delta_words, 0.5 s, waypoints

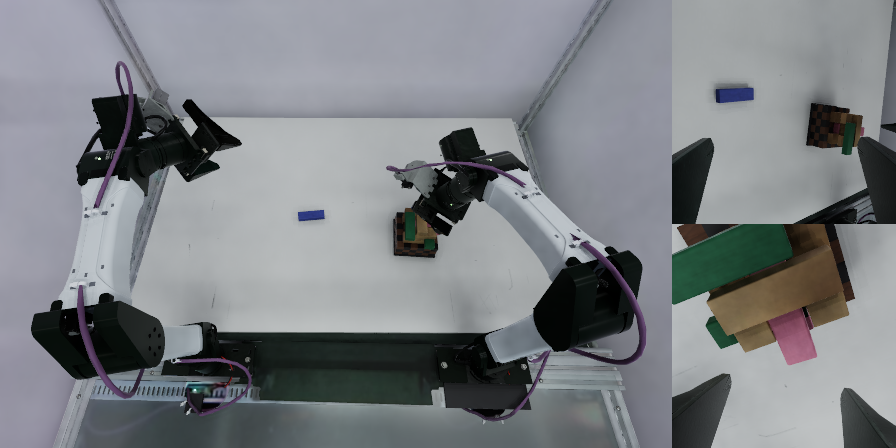R 245 708 407, -19 94 27, 50 -14 85, 70. L -240 553 475, 44 51 74, 69 -72 9, 92. Camera 852, -1 88 48, 100 1 0

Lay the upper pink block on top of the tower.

R right 17 down 6 away 4 tipnear 10 ccw 24 tipright 6 open 1 L right 0 tipaway 0
